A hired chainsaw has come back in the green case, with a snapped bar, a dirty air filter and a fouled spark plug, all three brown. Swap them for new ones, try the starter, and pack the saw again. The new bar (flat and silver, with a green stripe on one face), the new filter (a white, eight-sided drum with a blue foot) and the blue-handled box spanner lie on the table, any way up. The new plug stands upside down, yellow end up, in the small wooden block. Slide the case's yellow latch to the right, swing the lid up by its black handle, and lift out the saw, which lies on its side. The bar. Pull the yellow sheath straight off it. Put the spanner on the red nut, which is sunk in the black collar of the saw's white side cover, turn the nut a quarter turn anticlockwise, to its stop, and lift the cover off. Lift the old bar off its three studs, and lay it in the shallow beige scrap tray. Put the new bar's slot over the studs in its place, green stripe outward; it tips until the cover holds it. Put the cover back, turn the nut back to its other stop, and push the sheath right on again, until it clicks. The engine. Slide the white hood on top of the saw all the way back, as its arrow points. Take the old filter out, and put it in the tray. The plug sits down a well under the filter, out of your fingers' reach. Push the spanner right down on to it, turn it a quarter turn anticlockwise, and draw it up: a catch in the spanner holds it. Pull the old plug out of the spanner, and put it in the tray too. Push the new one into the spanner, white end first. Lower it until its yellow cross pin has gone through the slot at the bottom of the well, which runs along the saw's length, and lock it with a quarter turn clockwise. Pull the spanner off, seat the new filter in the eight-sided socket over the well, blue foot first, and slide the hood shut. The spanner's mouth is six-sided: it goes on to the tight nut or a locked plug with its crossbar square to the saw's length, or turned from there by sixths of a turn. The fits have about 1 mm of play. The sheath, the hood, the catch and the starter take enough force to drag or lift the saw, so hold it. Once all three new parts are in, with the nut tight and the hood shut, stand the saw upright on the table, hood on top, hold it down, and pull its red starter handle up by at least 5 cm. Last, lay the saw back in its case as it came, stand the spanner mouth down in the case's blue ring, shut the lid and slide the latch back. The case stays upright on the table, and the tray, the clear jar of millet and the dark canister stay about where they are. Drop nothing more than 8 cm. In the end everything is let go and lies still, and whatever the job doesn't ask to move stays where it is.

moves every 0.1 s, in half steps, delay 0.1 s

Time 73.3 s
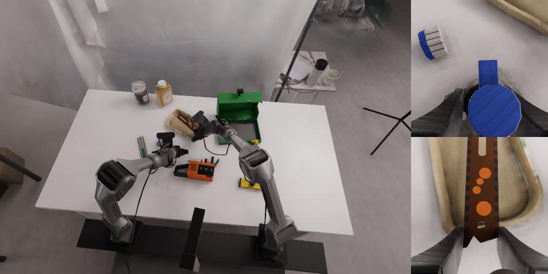C559 R488751413459583539570502571032 L457751386495582556600501507034

R479472527510506507490
R483470525510506507490
R487470521510504507490
R489472519510504505490
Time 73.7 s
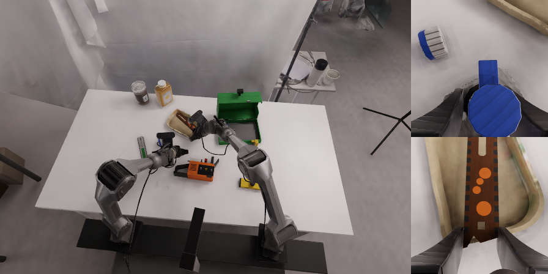C559 R486751414459582540571502570032 L457751386495582556600501507034

R489472519510502505490
R489472519510502505490
R491474517508502506490
R493482510506502504490
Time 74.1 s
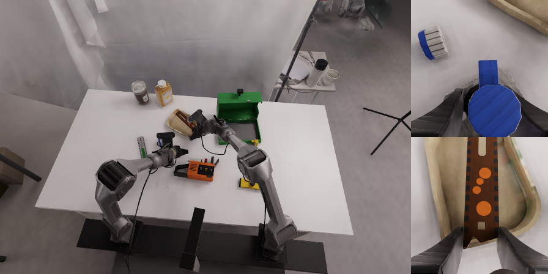C559 R486750415458581542572501570032 L457751386495582556600501507034

R496490506
R498494502
R500494500
hold
